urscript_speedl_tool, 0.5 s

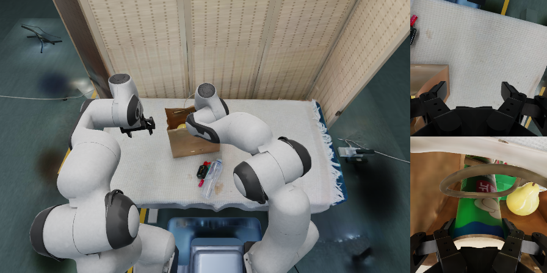R -4 966 764, -5 93 36, -92 9 -37, 64. L -278 875 583, 0 100 -1, -98 -1 -18, 79. Camera 1205, 1 84 55, 100 -1 0

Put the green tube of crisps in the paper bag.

speedl(in_tool([0.022, 0.005, 0.053, 0.00, 0.00, 0.00]), a=5) # right
rq_move(184) # right
speedl(in_tool([0.000, 0.000, 0.000, 0.00, 0.00, 0.00]), a=5) # left
rq_move(18) # left
